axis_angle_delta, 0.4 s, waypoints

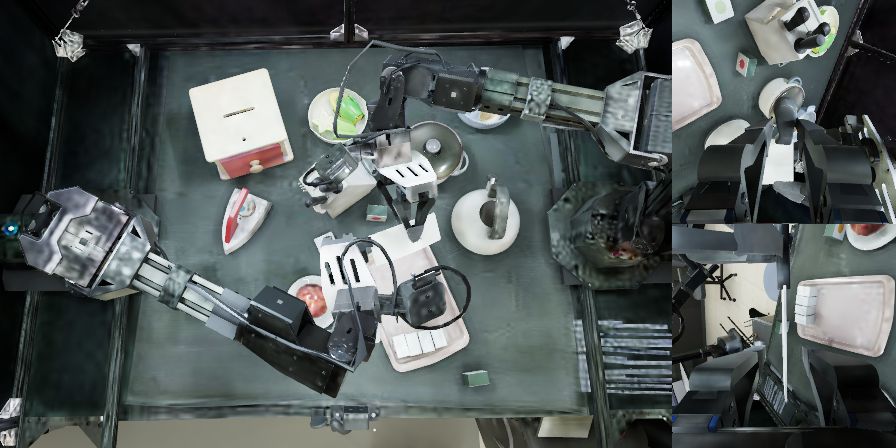R -35 -74 240, -74 -11 -67, 64 22 -74, 33. L -67 5 250, 68 -15 -72, 73 22 64, 17. Camera -196 25 925, 24 1 -97, -1 -100 -1

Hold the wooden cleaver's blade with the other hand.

right position: -0.3 -0.2 -0.5; rotation: -0.89 0.42 0.17 0.5; gripper: 3.2
left gripper: 0.0
